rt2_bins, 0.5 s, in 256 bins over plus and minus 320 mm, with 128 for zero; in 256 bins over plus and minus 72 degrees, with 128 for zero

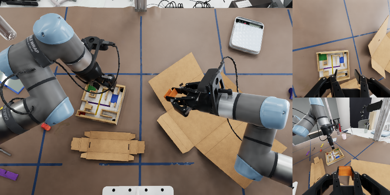R 424 -118 185, 38 73 -57, 80 -56 -18, 40. L 472 126 132, -7 -23 -97, -26 -94 24, 61. Camera 189 -20 792, 35 -1 -94, -1 -100 1

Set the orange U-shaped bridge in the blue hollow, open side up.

0 132 174 125 136 109 143 253 125 123 148 108 133 123 79
